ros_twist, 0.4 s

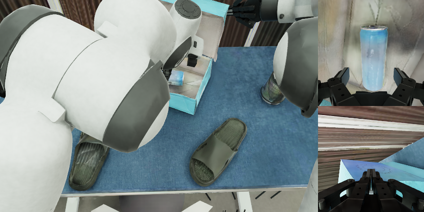R 715 -172 275, 35 84 -41, -16 -37 -91, 2. L 622 18 89, 22 16 -96, -97 9 -21, 76. Camera 3 -7 821, 53 4 -85, 8 -100 0

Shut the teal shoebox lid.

right_twist: {linear: {x: -0.047, y: 0.016, z: 0.010}, angular: {x: 0.00, y: 0.00, z: 0.00}}
right_gripper: {position: 0.001}
left_twist: {linear: {x: -0.062, y: 0.032, z: 0.121}, angular: {x: -0.02, y: -0.06, z: 0.01}}
left_gripper: {position: 0.076}
